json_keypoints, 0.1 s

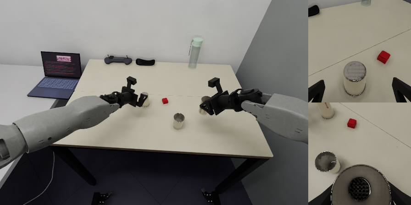R 635 -180 191, 58 41 -70, 58 -82 0, 56. L 763 139 125, 72 -54 -43, -58 -81 5, 89. Camera 162 59 705, 68 0 -73, 0 -100 0
{"right": {"points": [565.3, -229.4, 274.9, 613.1, -149.2, 190.4, 657.2, -211.5, 190.7]}, "left": {"points": [676.0, 204.4, 176.5, 731.2, 95.2, 127.6, 794.1, 183.7, 122.0]}}

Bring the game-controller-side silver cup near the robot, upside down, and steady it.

{"right": {"points": [565.4, -229.4, 275.1, 615.1, -151.8, 190.6, 655.5, -209.0, 190.9]}, "left": {"points": [672.1, 221.3, 163.9, 722.1, 108.8, 116.4, 790.7, 194.7, 112.2]}}
